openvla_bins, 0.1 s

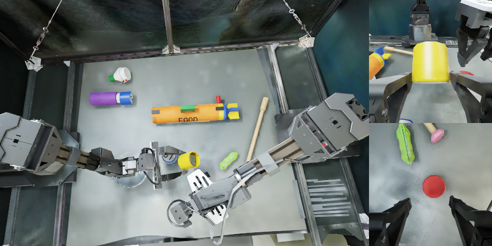R 92 218 716, 21 19 96, 52 81 -27, 61. L 0 129 737, 99 -8 10, 11 94 -33, 52. Camera 835, -1 -32 -95

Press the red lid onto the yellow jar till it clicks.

129 129 130 128 128 126 255 128 128 128 128 128 128 149
